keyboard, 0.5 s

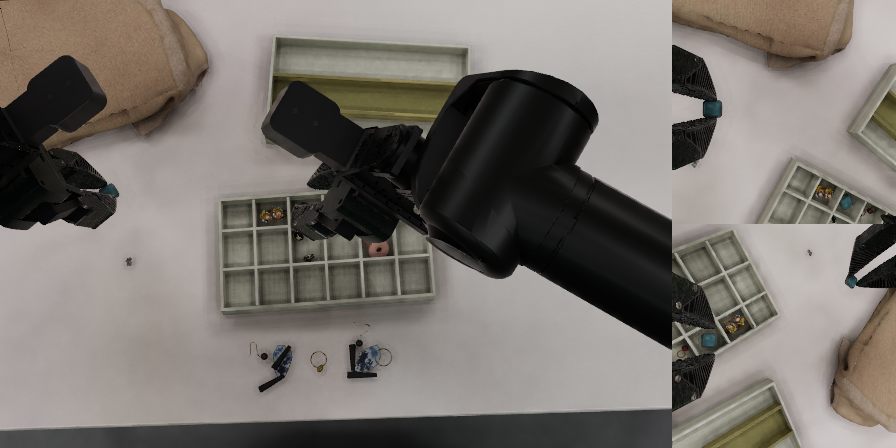R -26 869 264, -41 89 21, 46 0 89, 25. L -248 888 275, 29 94 18, 55 -1 -83, 17. Camera 943, 0 97 26, 100 0 0

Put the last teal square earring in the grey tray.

R> a1 r1 w1 L> x7
